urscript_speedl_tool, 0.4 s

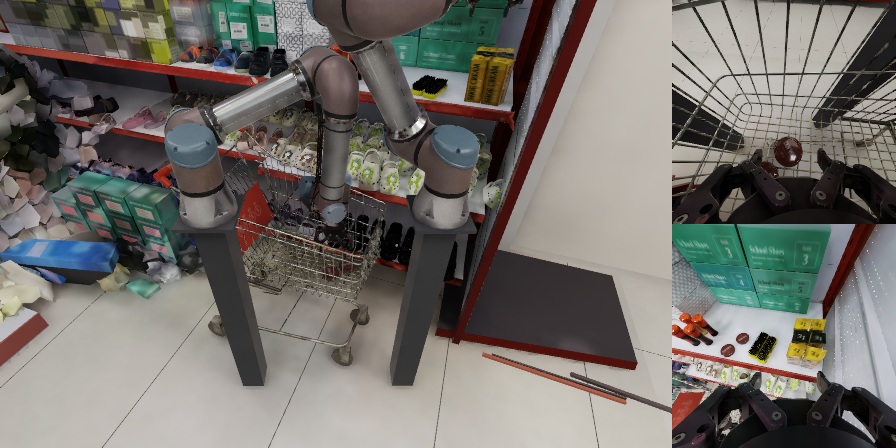R 433 206 1177, 8 87 49, 99 0 -17, 87. L -10 990 987, -11 89 -45, -97 0 24, 87. Camera 492, 0 64 77, 100 -1 0

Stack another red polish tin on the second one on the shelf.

speedl(in_tool([0.000, 0.000, 0.000, 0.00, 0.00, 0.00]), a=5) # right
rq_move(0) # right
speedl(in_tool([-0.027, 0.000, 0.105, 0.00, 0.00, 0.00]), a=5) # left
rq_move(0) # left
